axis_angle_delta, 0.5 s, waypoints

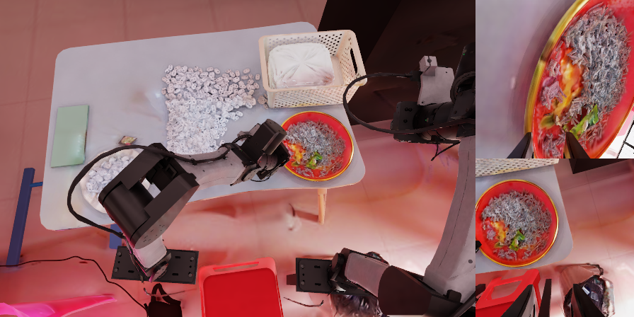R 271 -278 307, 44 0 -90, -1 -100 0, 27. L 299 -83 45, 37 -54 -76, 44 -62 65, 23. Camera -33 24 816, 39 2 -92, 6 -100 1

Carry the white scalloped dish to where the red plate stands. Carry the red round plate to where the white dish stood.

right position: -0.1 0.0 0.0; rotation: -0.70 -0.47 0.54 0.3; gripper: 2.7
left position: -0.5 4.4 7.0; rotation: 0.41 -0.57 -0.71 7.1; gripper: 2.3
